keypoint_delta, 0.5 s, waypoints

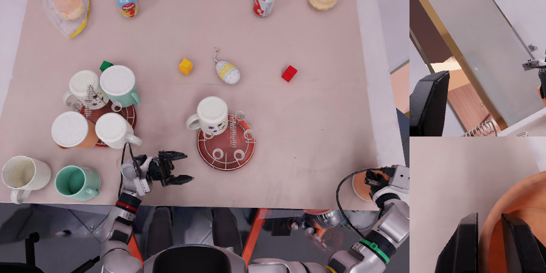R 496 774 99, 16 69 71, 96 7 -28, 14. L -28 657 96, 84 -54 -6, 28 52 -80, 54. Camera 853, 2 97 26, 100 -2 0

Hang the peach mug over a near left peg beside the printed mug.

R485461512488491507462492518 L499499500502503497501499505
